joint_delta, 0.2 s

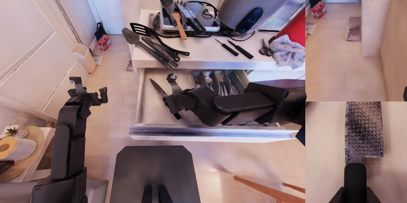R joints -54 33 93 -133 -63 -69 52, 433 -54 -104, 39 34 -86, 49 -86 -12, 22. L joints -9 -12 11 116 15 -4 -40, 513 300 -104, 93 2 -37, 1 -100 -1, 99. Torso joints 140. Base. Camera 217 25 282, 50 -2 -86, -1 -100 1

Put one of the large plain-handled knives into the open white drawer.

R507498500511500504493478
